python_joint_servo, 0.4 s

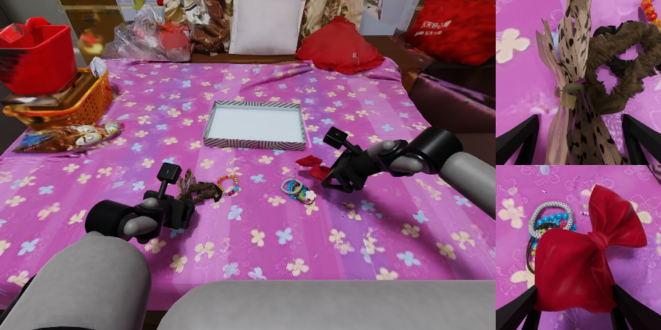R joints -4 58 -13 -134 21 55 -38, 481 -150 73, 32 50 -81, 83 -55 -1, 54. L joints 31 50 16 -144 44 56 3, 430 244 15, 64 -18 -75, -28 -96 -1, 72. Torso joints 354. Base. Camera 63 59 556, 69 1 -72, 0 -100 -1
right.servo_j([-0.069, 1.014, -0.228, -2.339, 0.372, 0.952, -0.661])
right.gripper.move(0.054)
left.servo_j([0.545, 0.871, 0.280, -2.512, 0.761, 0.975, 0.057])
left.gripper.move(0.072)
torso.move(0.354)
base.move(0.000, 0.000, 0.000)

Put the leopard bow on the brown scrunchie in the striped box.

right.gripper.move(0.049)
left.servo_j([0.546, 0.866, 0.280, -2.512, 0.757, 0.984, 0.057])
left.gripper.move(0.058)
